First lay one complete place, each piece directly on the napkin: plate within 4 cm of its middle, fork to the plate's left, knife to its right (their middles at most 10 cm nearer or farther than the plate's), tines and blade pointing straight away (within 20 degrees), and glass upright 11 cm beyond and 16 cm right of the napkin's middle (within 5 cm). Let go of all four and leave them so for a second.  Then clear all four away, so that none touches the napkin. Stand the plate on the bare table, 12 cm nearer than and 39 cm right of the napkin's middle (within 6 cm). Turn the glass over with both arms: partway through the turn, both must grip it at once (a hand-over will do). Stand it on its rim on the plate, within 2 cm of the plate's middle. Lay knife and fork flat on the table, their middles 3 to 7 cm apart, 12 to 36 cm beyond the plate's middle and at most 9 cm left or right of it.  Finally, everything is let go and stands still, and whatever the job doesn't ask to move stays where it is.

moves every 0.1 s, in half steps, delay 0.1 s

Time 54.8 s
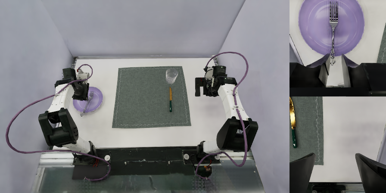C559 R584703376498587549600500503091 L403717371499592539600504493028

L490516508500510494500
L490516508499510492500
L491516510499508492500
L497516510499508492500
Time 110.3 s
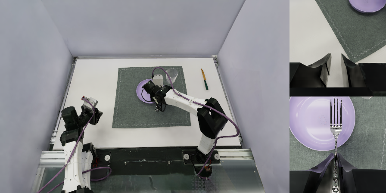C559 R517716378505575566600494500005 L434707348541543581589500455025

R570472505507494512496
R556472507509494512496
R555470509509494514496
R554472507509492512496
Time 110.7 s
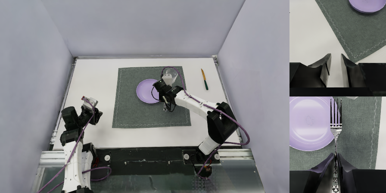C559 R529715378505575566600495499005 L434707348541543581589500455025

R569476506509492512496
R555474509509492512496
R553476510511492511496
R552478513511490511496
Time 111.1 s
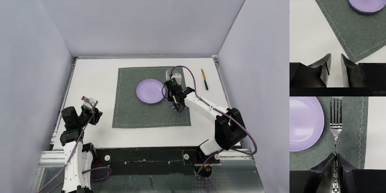C559 R541714378504575565600496498005 L434707348541543581589500455025

R568482511508490510496
R556480511510492509496
R548480525512490508496
R545484534512488508496
